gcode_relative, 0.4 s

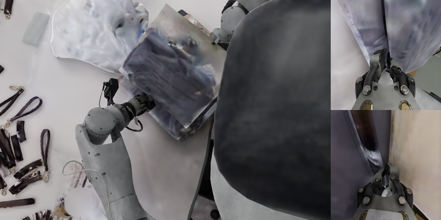R 212 -267 69, 38 61 -70, -37 -60 -71, 0. L 324 -143 100, -39 -65 -65, -34 -56 76, 0. Camera 217 62 944, 6 -21 -98, -96 -27 0

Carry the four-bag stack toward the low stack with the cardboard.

T1 G91 G1 X-0.2 Y1.4 Z0.1 A-1.1 B0.7 C-0.4 S0.0
T2 G91 G1 X4.3 Y8.5 Z-1.5 A0.9 B-0.6 C-0.2 S0.0
